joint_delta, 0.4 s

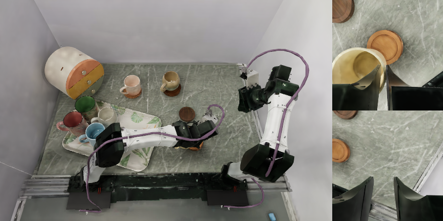R joints -23 80 87 -74 -26 -44, 276 -366 247, 50 26 -82, 45 -89 -1, 32. L joints -76 119 100 -37 -24 -25, 178 -169 125, 52 -40 -75, -66 -75 -5, 6. Camera -177 5 958, 51 -4 -86, -2 -100 4

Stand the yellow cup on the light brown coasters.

R500500500500500500499 L496514540518478493494
